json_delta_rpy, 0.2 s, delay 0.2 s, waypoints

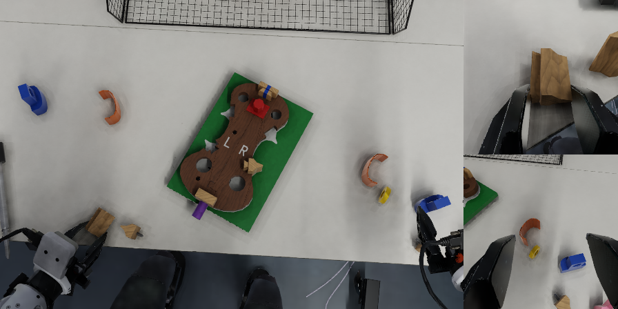R 279 -294 169, 81 30 -50, 35 -94 0, 59. L 154 200 13, 82 -29 -49, -33 -94 1, 30. Camera 144 -33 823, 22 5 -97, 21 -98 0

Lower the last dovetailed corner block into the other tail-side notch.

{"right": {"position": {"x": -0.2, "y": -0.8, "z": -0.1}, "grip": 0.73}, "left": {"position": {"x": 0.1, "y": -0.4, "z": 7.2}, "rotation": {"roll": -0.5, "pitch": 0.1, "yaw": 0.1}, "grip": 0.23}}
